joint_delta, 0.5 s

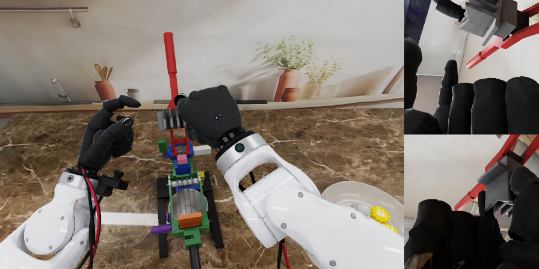R joints -59 -56 34 -110 -75 24 5, 510 11 307, 47 61 -64, -75 -10 -65, 35, tips 0 -124 202, 12 -168 193, -25 -133 94, -8 -135 88, 8 -125 80. L joints 85 -61 -64 -93 -25 -29 10, 483 116 336, 6 -67 74, 100 0 -8, 35, tips -14 126 201, -2 167 193, -23 131 94, -13 128 84, 4 124 76. Camera 160 -10 625, 69 0 -73, 0 -100 0

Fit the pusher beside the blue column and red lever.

R443487478565426566312465t499500500i500500500l500500500 L500500500500500500500503t500500500i500500500
